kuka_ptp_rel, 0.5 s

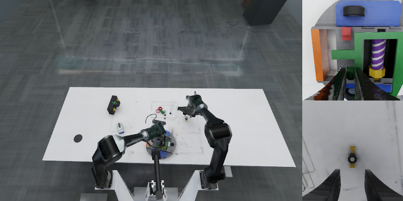R joints 12 112 -80 -2 59 26, 387 -223 73, 6 -1 -100, -26 -96 0, 30. L joints -59 106 -75 6 60 -54, 204 -5 97, 10 3 -99, -17 -98 -4, 11. Camera -110 8 1059, 53 2 -85, 1 -100 -2

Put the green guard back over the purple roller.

R: PTP_REL {A1 -0.06, A2 0.17, A3 -0.32, A4 0.17, A5 0.11, A6 -0.30}
R: GRIP(29.7)
L: PTP_REL {A1 -0.19, A2 0.55, A3 1.18, A4 0.24, A5 -1.80, A6 -0.52}
L: GRIP(0.0)
